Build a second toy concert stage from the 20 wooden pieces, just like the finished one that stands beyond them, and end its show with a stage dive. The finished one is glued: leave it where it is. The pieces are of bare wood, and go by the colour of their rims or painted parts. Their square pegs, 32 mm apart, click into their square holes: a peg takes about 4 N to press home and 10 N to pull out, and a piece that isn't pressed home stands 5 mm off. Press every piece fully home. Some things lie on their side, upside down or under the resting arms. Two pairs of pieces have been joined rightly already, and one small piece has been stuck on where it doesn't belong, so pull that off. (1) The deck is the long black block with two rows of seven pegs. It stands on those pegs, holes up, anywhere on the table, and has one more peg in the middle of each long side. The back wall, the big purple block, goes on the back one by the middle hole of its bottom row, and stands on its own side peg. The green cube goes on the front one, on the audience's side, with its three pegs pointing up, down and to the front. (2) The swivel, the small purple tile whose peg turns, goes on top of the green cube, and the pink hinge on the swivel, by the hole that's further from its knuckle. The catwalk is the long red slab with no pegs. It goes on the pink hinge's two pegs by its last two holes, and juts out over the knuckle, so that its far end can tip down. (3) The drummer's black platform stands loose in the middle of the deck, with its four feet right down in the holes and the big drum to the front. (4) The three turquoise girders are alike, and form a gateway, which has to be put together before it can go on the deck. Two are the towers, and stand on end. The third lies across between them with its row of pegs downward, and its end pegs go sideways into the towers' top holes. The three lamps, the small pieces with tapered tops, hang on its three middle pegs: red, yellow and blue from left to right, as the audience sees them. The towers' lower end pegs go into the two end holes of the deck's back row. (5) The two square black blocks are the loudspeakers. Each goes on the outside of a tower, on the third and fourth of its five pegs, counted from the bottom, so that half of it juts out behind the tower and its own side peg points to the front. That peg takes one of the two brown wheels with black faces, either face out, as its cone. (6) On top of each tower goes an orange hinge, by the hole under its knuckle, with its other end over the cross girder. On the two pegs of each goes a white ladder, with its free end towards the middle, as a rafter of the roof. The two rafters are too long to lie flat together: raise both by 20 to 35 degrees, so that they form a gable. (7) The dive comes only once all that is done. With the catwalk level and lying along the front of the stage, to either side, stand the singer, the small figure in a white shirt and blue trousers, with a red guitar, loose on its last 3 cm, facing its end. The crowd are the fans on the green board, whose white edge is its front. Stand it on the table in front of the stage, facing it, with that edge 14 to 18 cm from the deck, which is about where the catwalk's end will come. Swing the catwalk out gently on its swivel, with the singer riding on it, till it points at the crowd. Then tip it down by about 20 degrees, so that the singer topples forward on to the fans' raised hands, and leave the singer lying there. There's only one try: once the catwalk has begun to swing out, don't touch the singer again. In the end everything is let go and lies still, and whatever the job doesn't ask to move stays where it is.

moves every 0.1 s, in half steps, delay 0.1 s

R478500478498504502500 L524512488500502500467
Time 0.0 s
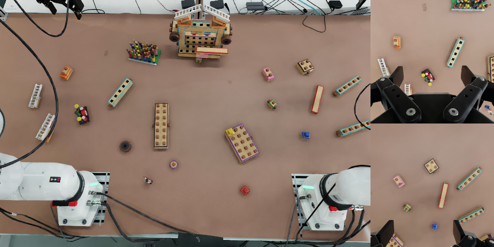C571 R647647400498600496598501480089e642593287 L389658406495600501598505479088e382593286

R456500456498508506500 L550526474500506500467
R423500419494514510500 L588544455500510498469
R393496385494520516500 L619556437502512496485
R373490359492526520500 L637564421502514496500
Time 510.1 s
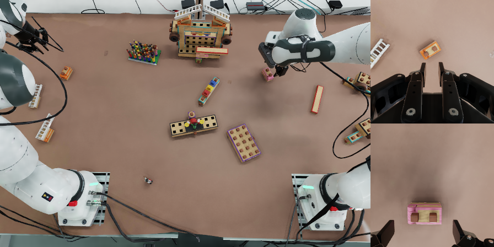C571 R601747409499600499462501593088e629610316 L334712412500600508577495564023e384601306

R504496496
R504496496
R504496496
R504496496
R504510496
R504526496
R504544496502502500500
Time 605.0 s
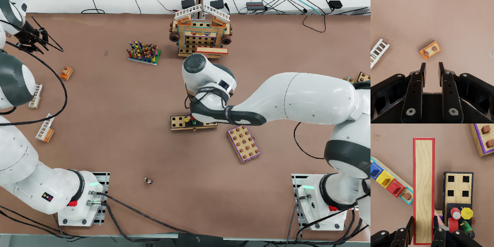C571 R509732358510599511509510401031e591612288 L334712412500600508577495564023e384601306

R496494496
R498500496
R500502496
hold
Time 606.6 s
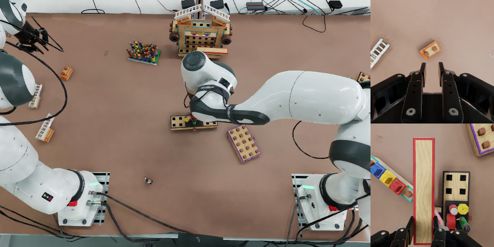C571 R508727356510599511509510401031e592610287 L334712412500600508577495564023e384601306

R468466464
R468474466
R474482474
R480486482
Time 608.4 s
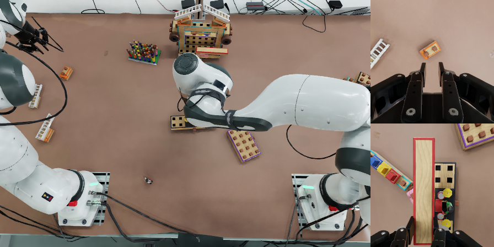C571 R502720349510599511509510401031e592609284 L334712412500600508577495564023e384601306

R498504500
R498504500
R502510506500488498490
R504514510498478496490
R508518516498460492490
R512520520496446490490
R512522524496438488490
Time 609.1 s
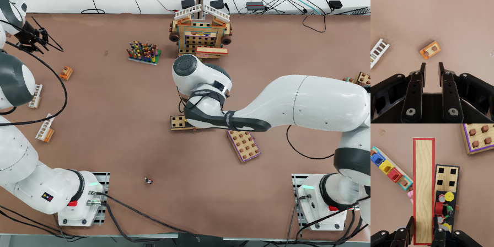C571 R503722350512599512524509403031e592609285 L334712412500600508577495564023e384601306

R510522524494434488490
R506522522494440490490
R502522518494448492490
R498528512494464496490
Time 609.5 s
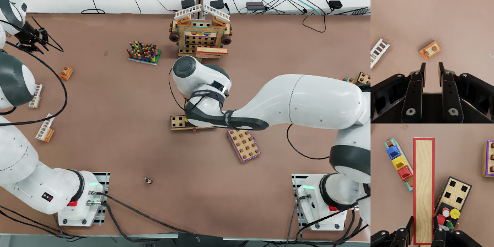C571 R506725353515598515549506413031e591611286 L334712412500600508577495564023e384601306

R496536508496478500490
R492528506496488502490
R490520506498492504490
R490510504498492504490
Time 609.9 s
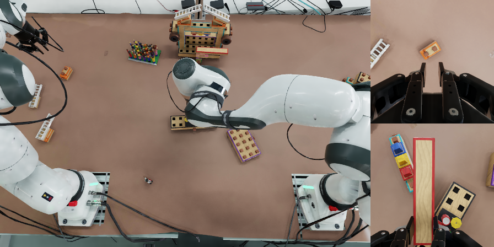C571 R507729354516598515557503418031e590612287 L334712412500600508577495564023e384601306

R490504504498492504490
R490502504498494504490
R490502504498494504490
R492502504498496504490
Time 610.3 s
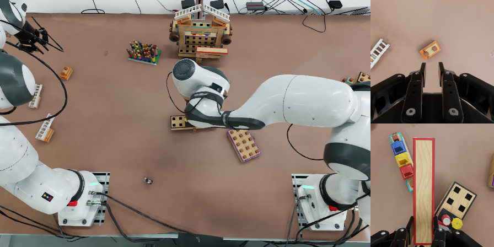C571 R506730354515598515558503419031e589612287 L334712412500600508577495564023e384601306

R496502502
hold
hold
hold
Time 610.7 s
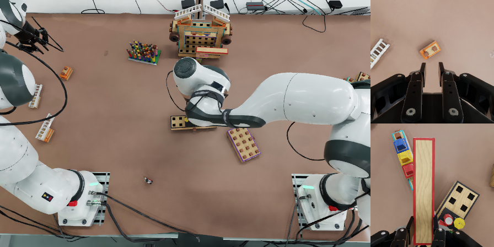C571 R506730355514598514559503420031e590612289 L334712412500600508577495564023e384601306

hold
hold
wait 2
R502504500502500504490
R504510500502500506490
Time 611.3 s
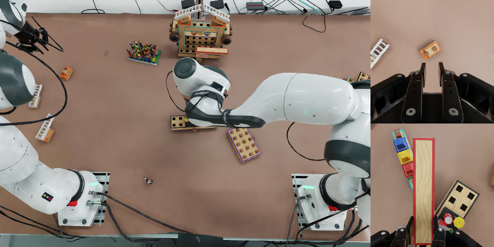C571 R505730355513598514560504420031e590612289 L334712412500600508577495564023e384601306

R508516498504498510490
R516518494504500510490
R520514494502500508490
R522508492
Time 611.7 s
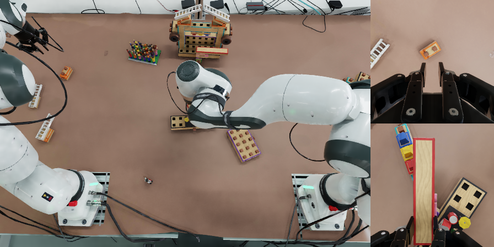C571 R503733355508598516560508421031e590612289 L334712412500600508577495564023e384601306

R522502492
R522504492
R522504492
R522504492
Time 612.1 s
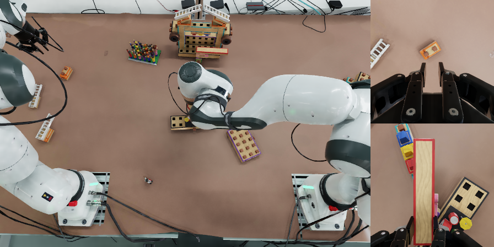C571 R503733355507598517560509421031e591612289 L334712412500600508577495564023e384601306

R522504492
R522504492
R522504492
R520504492
R516502492
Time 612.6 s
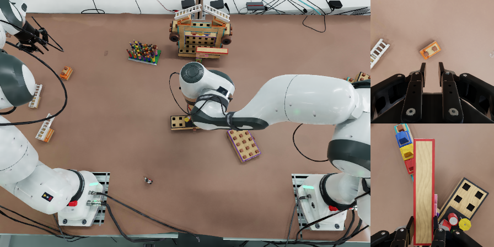C571 R504733355506598517560510421031e591611288 L334712412500600508577495564023e384601306

R512502494
R512502494
R510502494
R508502496
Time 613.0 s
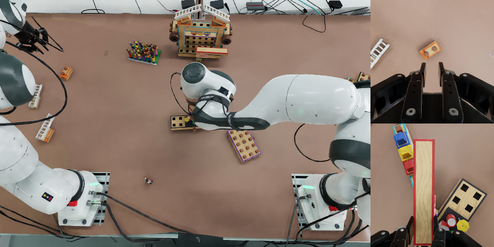C571 R506733355506598517560509421031e592611288 L334712412500600508577495564023e384601306

R506502496
R504500496
R502500498
hold
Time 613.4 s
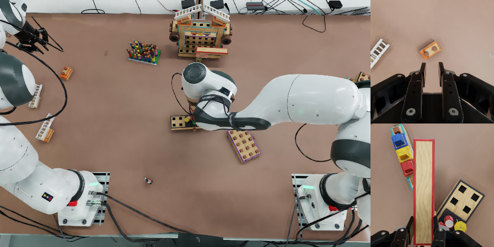C571 R507733354507598516560509421031e592610288 L334712412500600508577495564023e384601306

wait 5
R496500500
R496500500
R496502502
R496504502
R496504504
R496504508
R496504510
R496504512
R498504514
R498504516
R498506518
R498506520
R498506520
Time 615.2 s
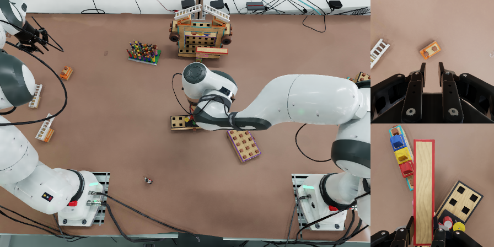C571 R507733354508598516559508420031e592610288 L334712412500600508577495564023e384601306

R496506522
R496506520
R494506518
R494506518
R494506518
R494506518
R494506518
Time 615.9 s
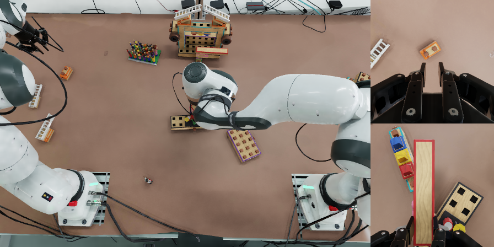C571 R508733355508598516559508420031e592610288 L334712412500600508577495564023e384601306

R492506516
R492506512
R492506506
R494506500
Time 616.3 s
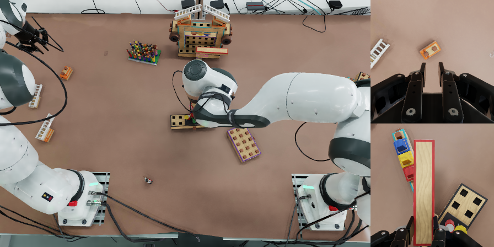C571 R507733357508598517559509420031e592611289 L334712412500600508577495564023e384601306

R496506494
R498504492
R500504492
R500504490
R500504492
R500504492
R500504492
R500504492
R500502492
R500500494
R500500496
hold
R500502498
R500502500
R500504500
R500504498
R500504498
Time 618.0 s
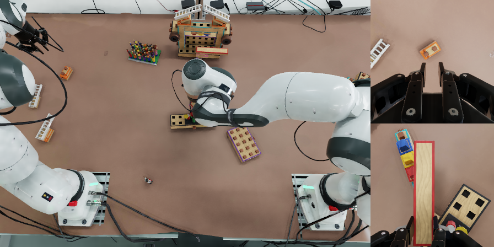C571 R507734358508598517560509420031e591612289 L334712412500600508577495564023e384601306

R500504498
R500504498
R500504498
R500504498
R500504498
R500504498
R500504498
R498504496
R498504496
R498504496
R498504496
R498504496
R498500494498500496490
R500498492498500494490
R498496490498500490490
R496496488498502488490
R494496488498502486490
R492496488498502486490
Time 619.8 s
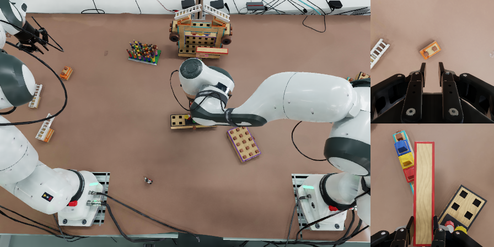C571 R507733357512598515560505420031e590613290 L334712412500600508577495564023e384601306

R492494492500502488490
R492494494500502488490
R494494496500504490490
R492492498502504492490
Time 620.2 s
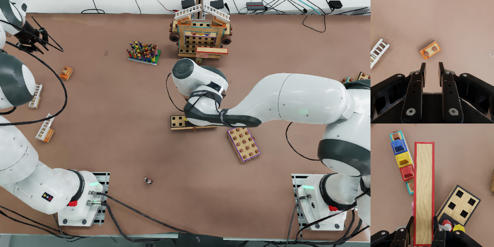C571 R507733356518597513561500420031e588615290 L334712412500600508577495564023e384601306

R492490500
R492490500
R494490502
R494490502
